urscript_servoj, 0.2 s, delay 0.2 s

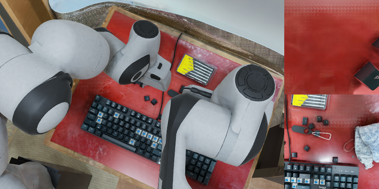R joints 0 -38 0 -158 1 121 45, 332 -232 303, -1 2 -100, -3 -100 -2, 78. L joints -15 29 -10 -131 -2 145 27, 420 6 28, -26 0 -97, -9 -100 2, 17. Camera 117 -108 1166, 23 8 -97, 31 -95 0
servoj([-0.0072, -0.6546, -0.0087, -2.7662, 0.0191, 2.1080, 0.7861]) # right
rq_move(1) # right
servoj([-0.2660, 0.5008, -0.1744, -2.2796, -0.0398, 2.5360, 0.4782]) # left
rq_move(200) # left

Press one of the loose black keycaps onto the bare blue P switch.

rq_move(0) # right
servoj([-0.6616, 0.4553, 0.1888, -2.5789, 0.1834, 3.1899, 0.1849]) # left
rq_move(210) # left
